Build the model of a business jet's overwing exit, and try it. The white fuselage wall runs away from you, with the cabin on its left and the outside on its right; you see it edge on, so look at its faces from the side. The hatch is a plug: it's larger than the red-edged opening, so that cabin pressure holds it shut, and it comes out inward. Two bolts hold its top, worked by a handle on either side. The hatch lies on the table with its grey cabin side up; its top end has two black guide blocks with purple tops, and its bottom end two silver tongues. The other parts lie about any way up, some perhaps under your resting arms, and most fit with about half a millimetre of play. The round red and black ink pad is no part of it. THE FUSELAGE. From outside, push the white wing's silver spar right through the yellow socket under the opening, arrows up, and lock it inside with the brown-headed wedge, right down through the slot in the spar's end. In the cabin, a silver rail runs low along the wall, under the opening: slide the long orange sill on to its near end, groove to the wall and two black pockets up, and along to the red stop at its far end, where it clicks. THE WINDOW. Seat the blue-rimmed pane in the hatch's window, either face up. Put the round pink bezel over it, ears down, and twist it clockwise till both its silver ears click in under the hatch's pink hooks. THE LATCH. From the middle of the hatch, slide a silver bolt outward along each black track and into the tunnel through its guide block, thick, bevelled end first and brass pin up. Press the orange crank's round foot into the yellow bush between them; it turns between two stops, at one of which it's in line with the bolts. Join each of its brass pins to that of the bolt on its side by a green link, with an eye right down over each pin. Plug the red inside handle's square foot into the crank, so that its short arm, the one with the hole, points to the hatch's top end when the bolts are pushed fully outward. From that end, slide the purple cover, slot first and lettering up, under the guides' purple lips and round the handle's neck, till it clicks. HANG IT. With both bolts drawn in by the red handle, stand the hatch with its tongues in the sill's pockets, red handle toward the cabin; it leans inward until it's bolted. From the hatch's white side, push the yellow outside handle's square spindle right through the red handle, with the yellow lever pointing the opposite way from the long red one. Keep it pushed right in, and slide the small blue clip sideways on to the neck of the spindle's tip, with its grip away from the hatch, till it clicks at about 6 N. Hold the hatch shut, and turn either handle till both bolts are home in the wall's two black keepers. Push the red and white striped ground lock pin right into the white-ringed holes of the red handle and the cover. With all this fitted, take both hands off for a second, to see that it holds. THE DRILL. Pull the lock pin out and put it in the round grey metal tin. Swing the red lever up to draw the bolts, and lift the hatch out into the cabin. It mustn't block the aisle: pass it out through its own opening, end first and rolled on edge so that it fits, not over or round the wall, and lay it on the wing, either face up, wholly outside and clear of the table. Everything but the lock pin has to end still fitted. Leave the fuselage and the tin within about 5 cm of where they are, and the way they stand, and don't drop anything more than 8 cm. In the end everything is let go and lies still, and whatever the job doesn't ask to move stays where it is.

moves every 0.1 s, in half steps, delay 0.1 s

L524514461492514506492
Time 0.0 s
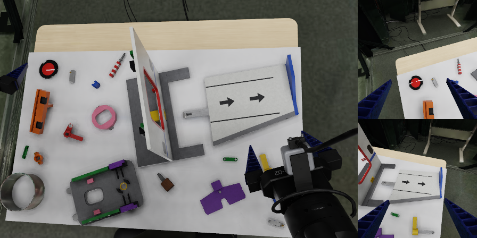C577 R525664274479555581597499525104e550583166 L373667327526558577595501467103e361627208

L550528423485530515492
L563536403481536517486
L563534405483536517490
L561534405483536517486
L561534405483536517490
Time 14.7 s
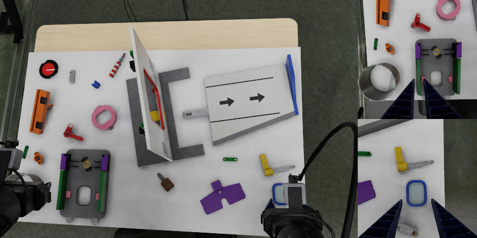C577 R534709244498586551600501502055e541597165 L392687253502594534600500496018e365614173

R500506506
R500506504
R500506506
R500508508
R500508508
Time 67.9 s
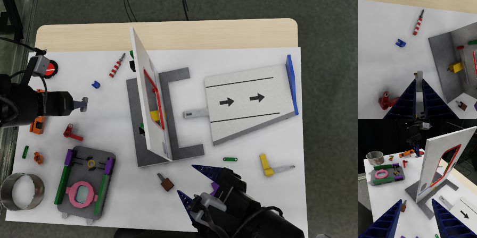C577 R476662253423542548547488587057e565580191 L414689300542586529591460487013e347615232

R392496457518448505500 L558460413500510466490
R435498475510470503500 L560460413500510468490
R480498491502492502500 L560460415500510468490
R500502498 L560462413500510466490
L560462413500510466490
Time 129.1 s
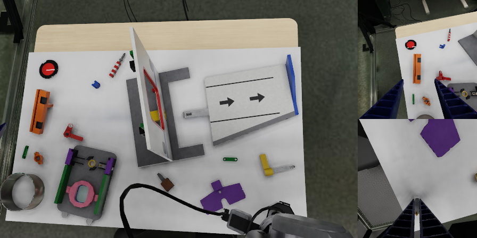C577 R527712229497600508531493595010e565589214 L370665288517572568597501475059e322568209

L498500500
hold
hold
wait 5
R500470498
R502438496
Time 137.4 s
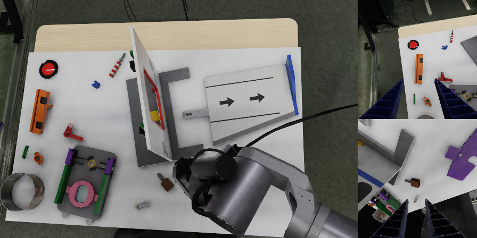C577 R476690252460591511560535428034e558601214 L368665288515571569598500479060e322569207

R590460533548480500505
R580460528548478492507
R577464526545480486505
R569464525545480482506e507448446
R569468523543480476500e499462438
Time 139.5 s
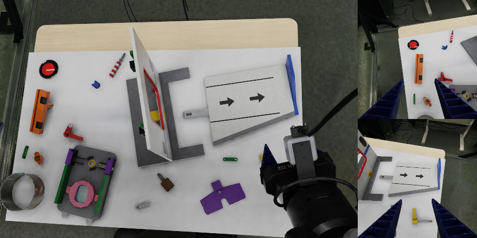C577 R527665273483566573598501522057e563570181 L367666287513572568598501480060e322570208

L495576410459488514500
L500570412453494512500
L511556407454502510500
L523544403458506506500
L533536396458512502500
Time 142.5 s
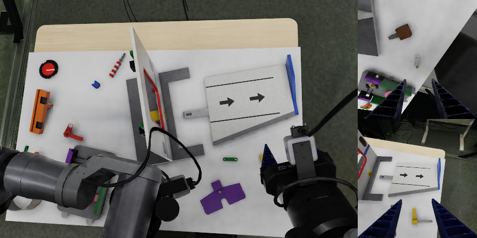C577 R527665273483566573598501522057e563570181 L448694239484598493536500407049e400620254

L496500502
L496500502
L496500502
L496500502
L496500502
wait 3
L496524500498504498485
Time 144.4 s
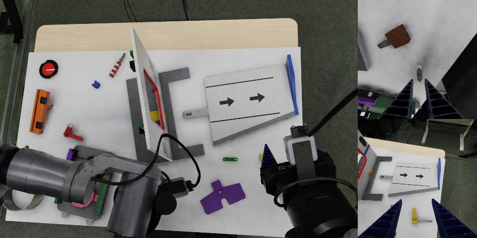C577 R527665273483566573598501522057e563570181 L446707240484598492530497405023e400619256

L502510496
L502514496
L500516496
L500514496
L502508496
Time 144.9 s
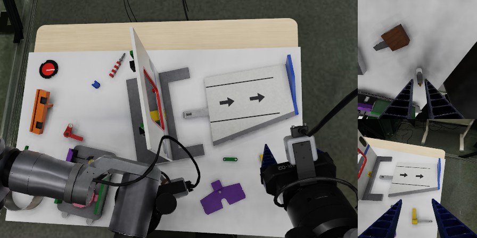C577 R527665273483566573598501522057e563570181 L445710239484598492530497405023e400620255

L502504496
L504502498
L504502498
hold
L504500498
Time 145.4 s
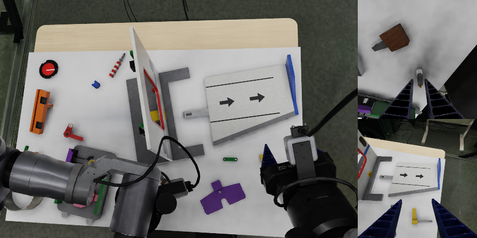C577 R527665273483566573598501522057e563570181 L445711239484598492530497405023e400620255

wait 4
L502500498500502498477
L502500498500500498477
L500500498500500500490
L496502502500500502492
L498500502500500500492
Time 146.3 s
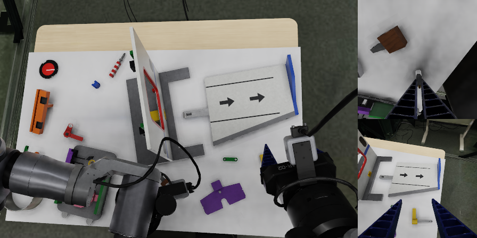C577 R527665273483566573598501522057e563570181 L446711239485599492529496405010e400620255

L498500502500500500492
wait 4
L496470500
L494440500
L467440490492484506492
L437458479487470515492
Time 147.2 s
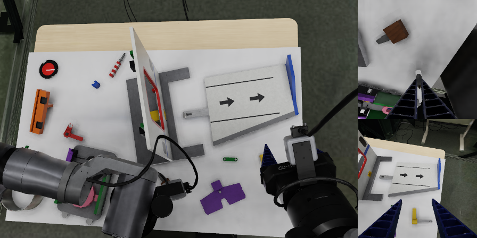C577 R527665273483566573598501522057e563570181 L444704238484598490532496405010e397619257

L408476473483460523492
L402482465481458525492e439488513
L398478465481456529492e439482517
L402472469483460529492
L408464463481458529492
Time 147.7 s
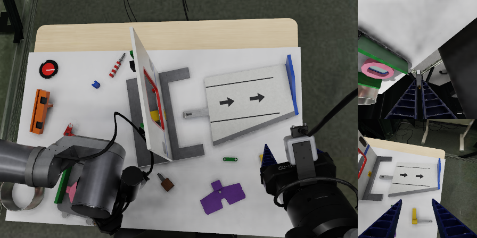C577 R527665273483566573598501522057e563570181 L420697230471590467565493424010e383616259

L414460458481456529492
L422454460483458529492e438468511
L424448458484458531492e441460517
L428444466486460533492
L434438461484460533492
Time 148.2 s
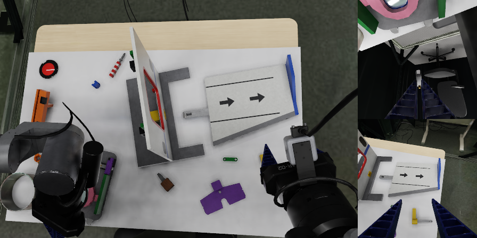C577 R527665273483566573598501522057e563570181 L399685219466573441589505455010e366610260

L444432459484460533492
L446430459484462533492e446452505
L454424462482462533492e450444511
L456422468484464537492
L473438475488466535492
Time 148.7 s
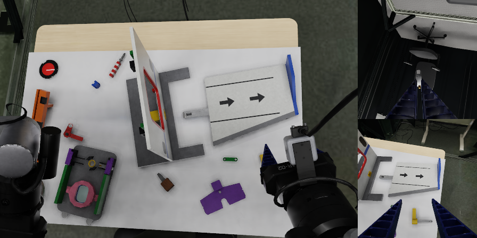C577 R527665273483566573598501522057e563570181 L387668209471554421595527484010e352601259

L485452481490468531492
L518510507513474515492e488472507
L546560530536482502492e503484514
L558576547546484498492
L565574549542482498492
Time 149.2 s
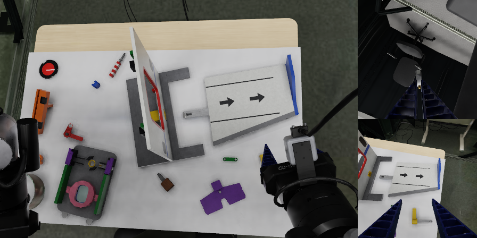C577 R527665273483566573598501522057e563570181 L388666209483555418589545512009e346594258

L567568561540476498492
L567562567540470498492
L562554573540466500492
L556548577538464500492
L546540584536460500492
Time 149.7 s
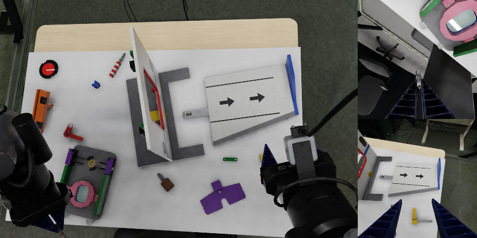C577 R527665273483566573598501522057e563570181 L406685228502584446579532552009e347595258

L538534586534458502492e487510479
L524528585530456502492e483510475
L516522583528454503492
L496518586528454505492
L488514585528454505492
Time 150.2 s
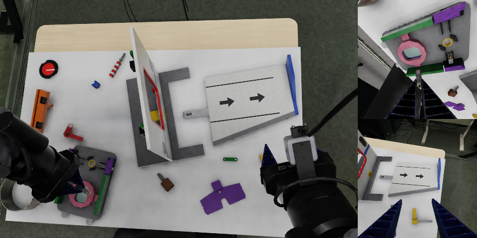C577 R527665273483566573598501522057e563570181 L413693251515596477550513586009e344597254

L484522571522458507492
L487530559518462505492
L494548532510480503492e509536478
L498560508e517542479
L500540498
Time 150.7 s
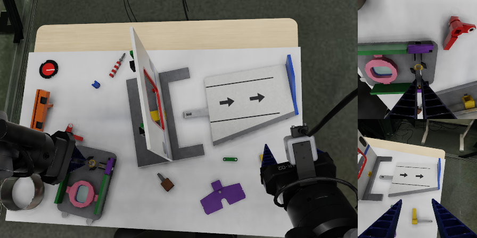C577 R527665273483566573598501522057e563570181 L411702266514599498524499597009e343600249

L498512502
hold
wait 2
L502506500
L502512500498500498492
L500516498
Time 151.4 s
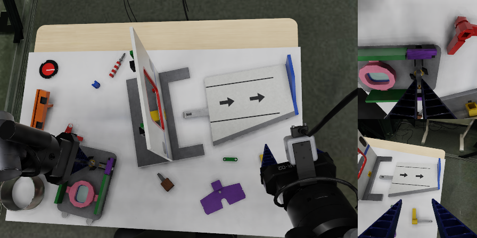C577 R527665273483566573598501522057e563570181 L411705266514599497523499597009e344603248

L500510496
L494506496
L488506501
L486506499
L486504499
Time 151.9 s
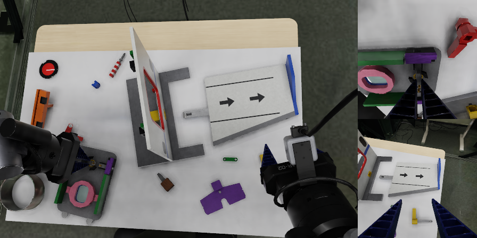C577 R527665273483566573598501522057e563570181 L410707266515599497523499597009e344603248

L484502499
L484502501
L484502501
L484502501
L482502501
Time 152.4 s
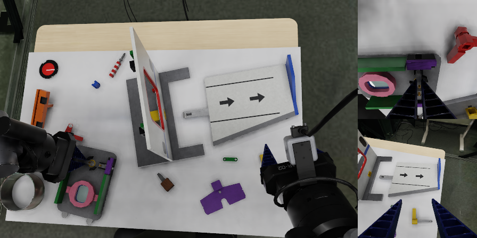C577 R527665273483566573598501522057e563570181 L407707267515599497524500597009e343602247

L490502499
L494502498
hold
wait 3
L498500498500500500514
hold
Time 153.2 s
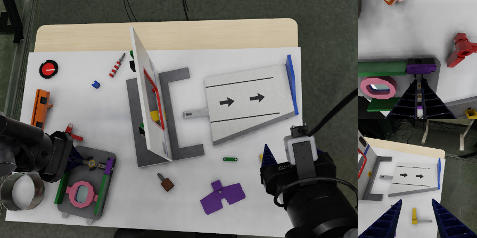C577 R527665273483566573598501522057e563570181 L405708267515599497523500597010e342601247

hold
L502500500500500500492
L502500500500500500491
L502500500500500500494
hold
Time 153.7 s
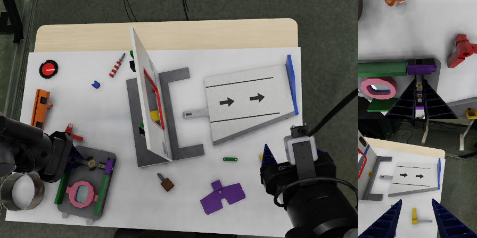C577 R527665273483566573598501522057e563570181 L405708267515599497523500597014e342602247

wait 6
L510498497
L518498495
L526496495
L524496495
L526496495
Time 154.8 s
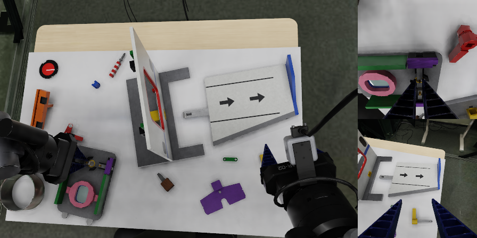C577 R527665273483566573598501522057e563570181 L409707266514599497523500597013e344603247

L524496495
L516498497500500500488
L504500500500500500488
L492502502
L484502503
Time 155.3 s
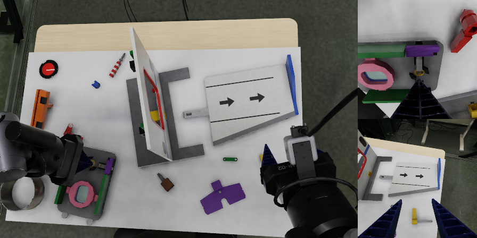C577 R527665273483566573598501522057e563570181 L412707265515599497523500597000e345604248

L478502505
L480500503
L480500503
L480502503
L480502503
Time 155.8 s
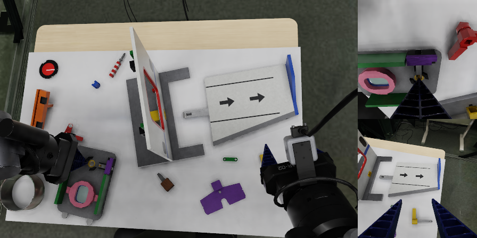C577 R527665273483566573598501522057e563570181 L408707266515599497523500597000e344603248

L478500503
L488488503500500500514
L498476502500500500507
L500464502500500500519e488488493
L496456504500500500514e484484491
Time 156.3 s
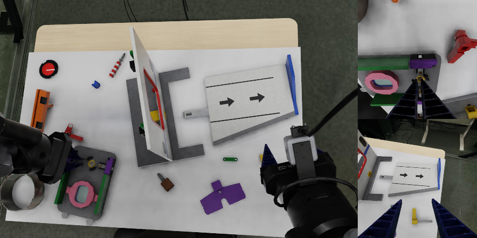C577 R527665273483566573598501522057e563570181 L406704266514599496523500597010e341600247

L496474500500498500510
L498492500
hold
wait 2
L480486503500490502507
L464474504500478504507
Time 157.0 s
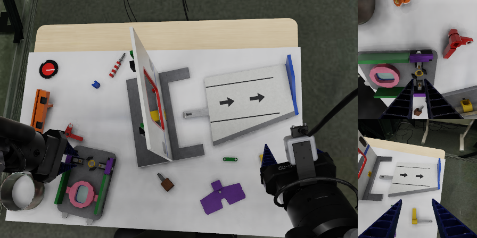C577 R527665273483566573598501522057e563570181 L405699267514599497521500598023e339598245

L446476505500464506515
L438484503498458508512
L432488503498456508518
L434486503498454508512
L434488503499454510518
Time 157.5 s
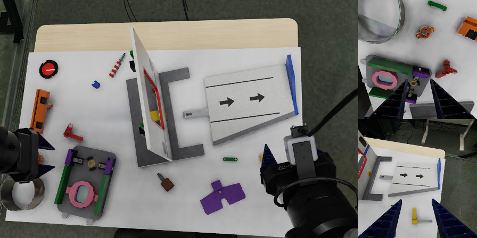C577 R527665273483566573598501522057e563570181 L390695268508600500486501599047e332591240

L434488505501456510513e480482467
L432488505500456508518e480480467
L432488503498454508512
L460492502500474506507
L486498501500494502500
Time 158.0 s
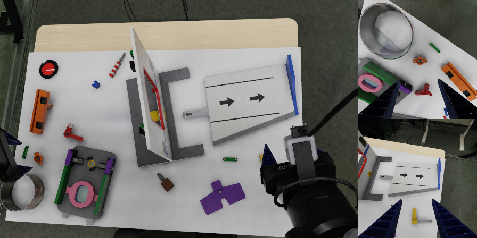C577 R527665273483566573598501522057e563570181 L374692270500600501449499586072e328585234

hold
hold
hold
hold
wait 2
L500524502500502502489
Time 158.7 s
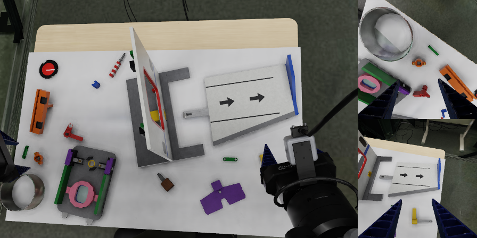C577 R527665273483566573598501522057e563570181 L373692270500600501448499586073e327585233

L502546502500504502489
L504536498498502500493
L500532498500502502487
L502536500500502502488
L506536496498502500493
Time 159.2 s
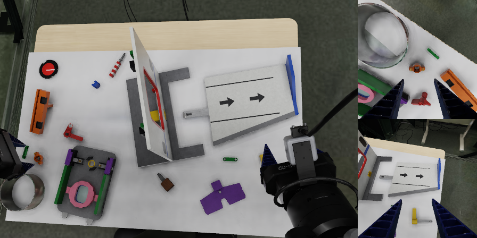C577 R527665273483566573598501522057e563570181 L373700271498600501450498587055e330590234

L500522498
L500518500
L502518500
L504518498
L502512498
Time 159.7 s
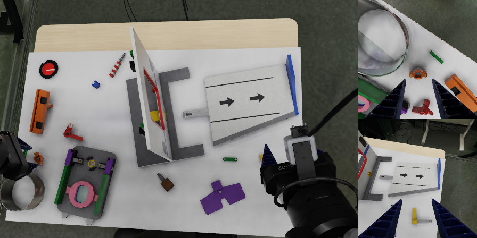C577 R527665273483566573598501522057e563570181 L373705270498600501450498587051e331595234

L502512498
L502514498
L504516498
L502516498
L502510498
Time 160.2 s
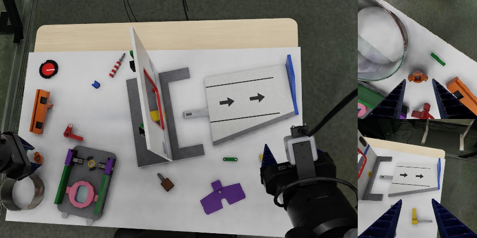C577 R527665273483566573598501522057e563570181 L373708271498600501450498587051e332596234

L502504496
L502502496e502508492
L502502496
L504502498
hold
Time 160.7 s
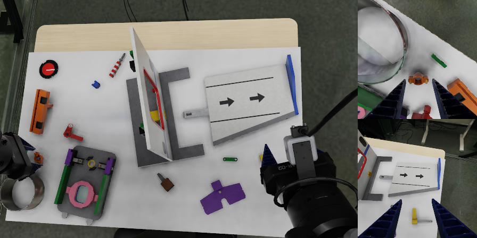C577 R527665273483566573598501522057e563570181 L373709270498600501451498587051e333598233

hold
hold
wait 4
L500500500500502500460
L500500500500502500460
L500500498500500500463
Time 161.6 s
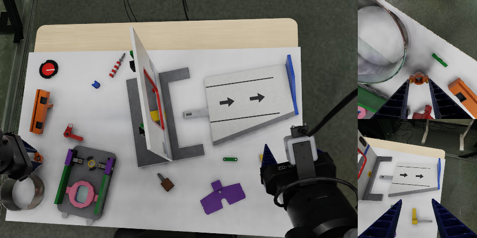C577 R527665273483566573598501522057e563570181 L373709270498600501451498587038e333598233

L500500500500500500465
L500500500500500500465
L500500498500500500465
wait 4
L502468498
L502436498
L524434501500520500490
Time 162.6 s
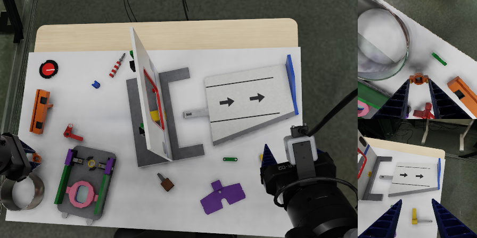C577 R527665273483566573598501522057e563570181 L373707270498600501451498587037e332597233

L546446500500538498490
L562464497500550496490
L562480495500554498490
L572492494500556498490e525532523
L572496494500558498490e531538522
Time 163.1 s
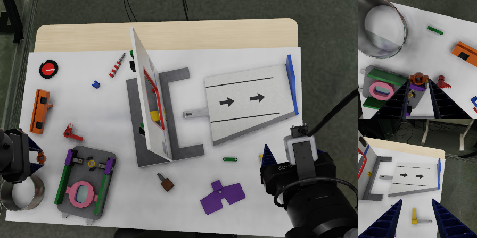C577 R527665273483566573598501522057e563570181 L385696268499600501488499599037e333594238

L570498494500556498490
L568498497500556498490
L570498494500556498490
L568496497500556498490
L560504497500552498490
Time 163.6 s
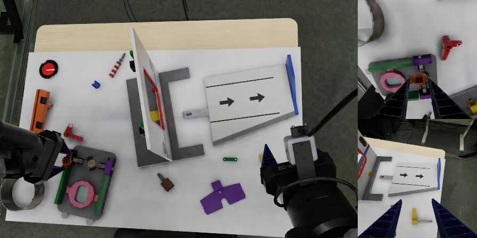C577 R527665273483566573598501522057e563570181 L402695266501600500539499592037e341602245

L552512497500546500490
L528538497500524500490e532532502
L510558501500506500490e523536485
L496542496
L500514500
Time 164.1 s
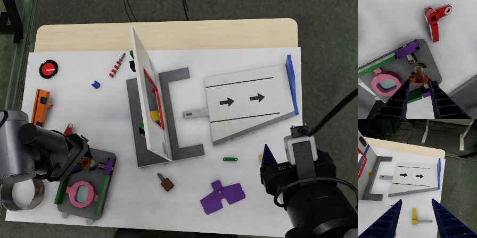C577 R527665273483566573598501522057e563570181 L411703265502600500560499580037e349608249

hold
hold
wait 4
L500506498
L498510498
L498512498
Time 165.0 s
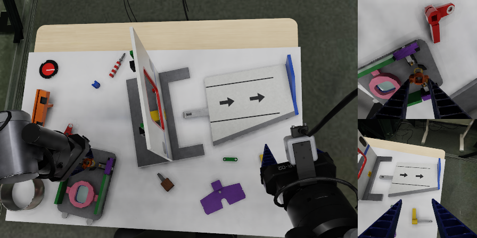C577 R527665273483566573598501522057e563570181 L411704265502600500560499580037e350609248

L498506498
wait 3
L498502498
hold
L500504500
L500506500
L500508500
L500508500
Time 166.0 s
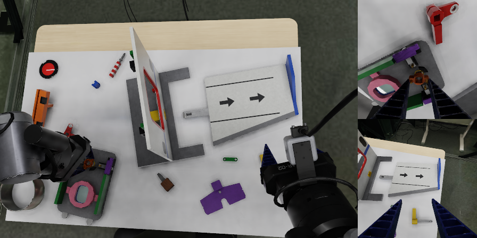C577 R527665273483566573598501522057e563570181 L411706265502600500560499580037e350610248

L500506500
L500506498
L500508498
L498508498
L498508500
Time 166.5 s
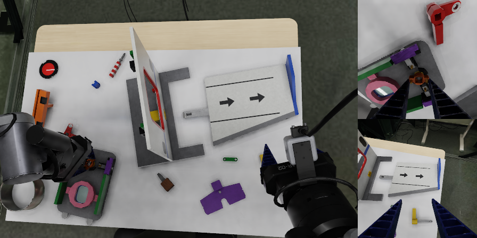C577 R527665273483566573598501522057e563570181 L411707265502600500560499580037e351610248

L500508500
L500506498
L498502498
hold
hold
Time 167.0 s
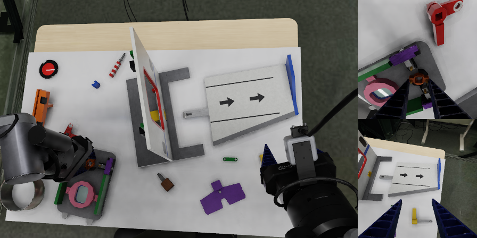C577 R527665273483566573598501522057e563570181 L411708265502600500560499580037e351611247

L498502500500500500514
L498502500500500502505
L498500500
hold
hold
hold
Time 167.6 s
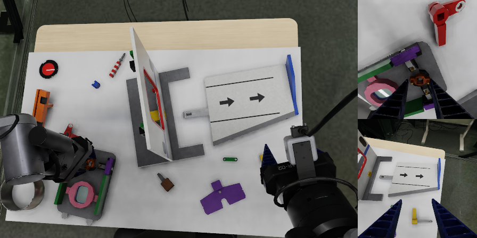C577 R527665273483566573598501522057e563570181 L410709265501600500560500580042e351610247

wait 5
L500476500
L500452500
L486452507500484498500
L474464507500470498500
L456480506500456500500
L452490504500448500500
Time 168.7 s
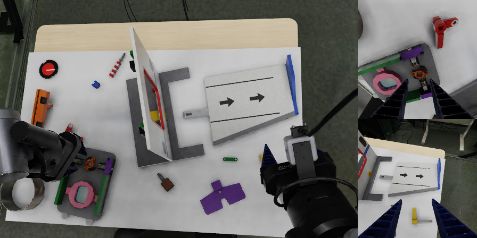C577 R527665273483566573598501522057e563570181 L408700266501600500551499586042e347607247

L446496507500444500500e468496454
L448496507500444500500e471498451
L446496507498442500500
L444496509498442500500
L446496509500442500500
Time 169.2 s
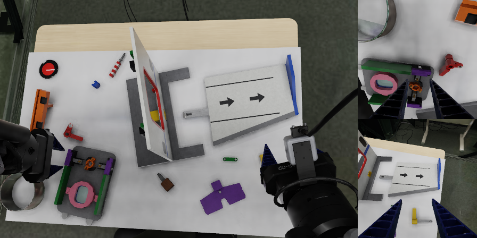C577 R527665273483566573598501522057e563570181 L396698268501600501504499600042e339605237

L444496507500444502500
L446496507500444500500
L448494509500444500500
L444496507498444500500e488498461
L444496507500444500500e490500458
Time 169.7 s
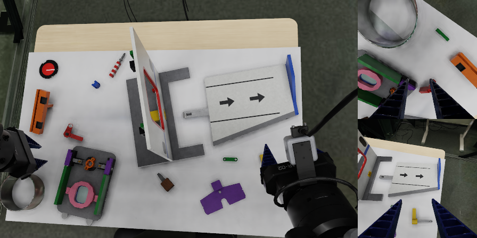C577 R527665273483566573598501522057e563570181 L382697272501600501450499586042e334601229

L444498505500442500500
L446496507498442500500
L442496509498442502500
L442496509500444502500
L442496505500444500500
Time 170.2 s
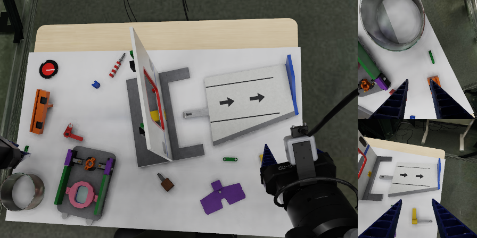C577 R527665273483566573598501522057e563570181 L369696274500600501413500550042e332600222

L444496507500442500500
L464498504500466502500e503508482
L486498501498492500500e505510490
hold
L496500500
